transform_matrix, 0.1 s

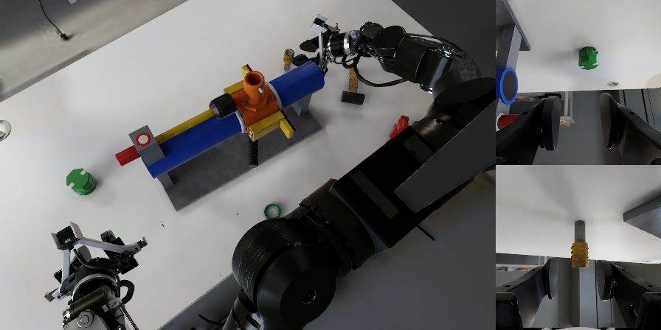R 433 -277 76, 73 45 -52, -52 85 0, 49. L 229 367 221, 71 -4 -71, 6 100 0, 38. Camera -6 206 852, 30 -21 -93, -58 -82 0
right matrix: -0.447 -0.523 0.726 0.433 -0.271 0.852 0.447 -0.277 -0.853 0.003 -0.522 0.076; gripper: 0.049
left matrix: -0.704 0.064 0.707 0.229 0.046 0.998 -0.044 0.367 -0.709 0.002 -0.705 0.221; gripper: 0.038

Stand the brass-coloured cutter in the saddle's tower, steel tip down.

right matrix: -0.386 -0.530 0.755 0.446 -0.234 0.848 0.476 -0.264 -0.892 0.007 -0.451 0.066
left matrix: -0.704 0.065 0.708 0.229 0.048 0.998 -0.044 0.366 -0.709 0.003 -0.705 0.222; gripper: 0.039
